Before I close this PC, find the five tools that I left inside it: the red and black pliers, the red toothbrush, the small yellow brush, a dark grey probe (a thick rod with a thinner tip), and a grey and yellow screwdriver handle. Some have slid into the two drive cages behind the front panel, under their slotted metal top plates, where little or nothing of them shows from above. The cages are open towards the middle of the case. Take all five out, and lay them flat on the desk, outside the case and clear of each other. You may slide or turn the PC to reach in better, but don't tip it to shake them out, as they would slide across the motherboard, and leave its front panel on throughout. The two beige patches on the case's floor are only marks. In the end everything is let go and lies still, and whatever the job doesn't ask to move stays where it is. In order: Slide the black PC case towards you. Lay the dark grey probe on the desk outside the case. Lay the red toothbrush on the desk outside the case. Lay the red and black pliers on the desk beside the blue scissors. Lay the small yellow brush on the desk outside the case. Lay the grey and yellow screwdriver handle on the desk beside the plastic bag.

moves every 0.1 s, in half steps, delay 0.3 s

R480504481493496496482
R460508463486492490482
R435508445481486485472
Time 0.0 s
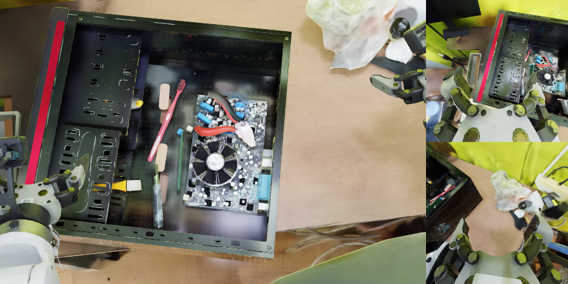C575 R574707344458560568585499553121e604700227 L435701300490558581599499513121e461697179

R426508434476484482481e530490522
R416506430476482482472e538484536
R417510428475480477480
R415510426475480475472
R415508427477478476481e618398632
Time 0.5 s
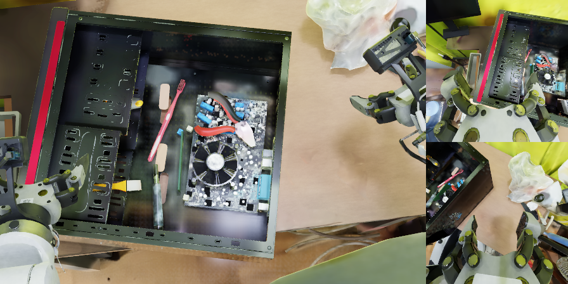C575 R562710331461576552580500560084e607698231 L435701300490558581599499513121e461697179

R429514427479478468472
R436516433480480466481
R433512436481480469472
R430508440483480469480e441378648
R426506441483480469471e406388631
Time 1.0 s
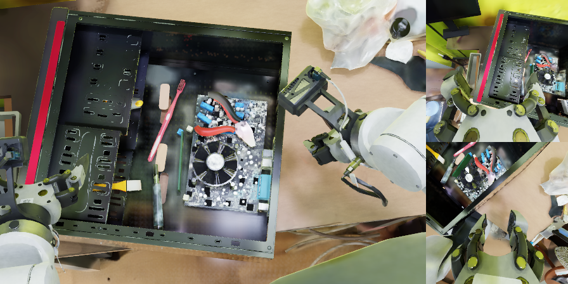C575 R541714312469591528571502571046e623683254 L435701300490558581599499513121e461697179

R422506441485480469481
R426504449490482475493
R434504451489484477500e380440551
R448504460490488481500e399450533
R455502472495492486500
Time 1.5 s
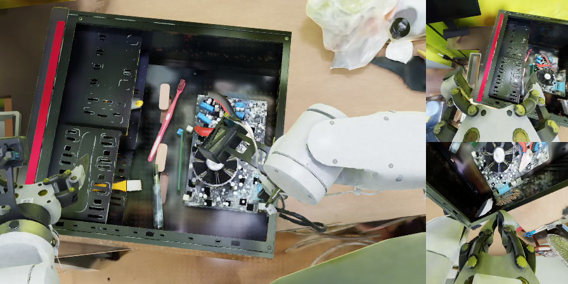C575 R521718291494600503558501582000e605656288 L435701300490558581599499513121e461697179

R475502486498496493500
R489500493
hold
hold
hold
